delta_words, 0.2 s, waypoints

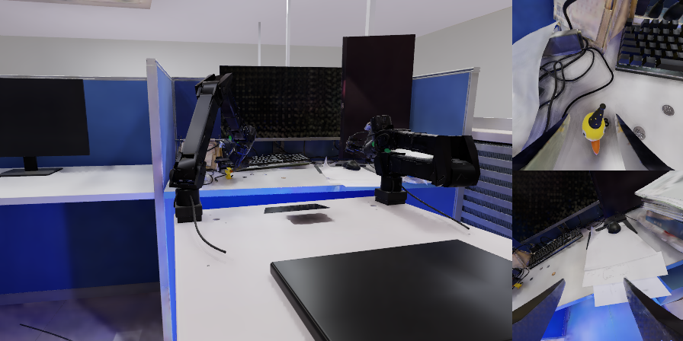R 393 169 1206, -7 32 95, 93 35 -5, 86. L -118 254 1352, -42 65 63, 84 2 54, 66. Camera 293, 0 19 98, 100 0 0

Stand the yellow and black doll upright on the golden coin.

L right 0 tipaway 0 close 1
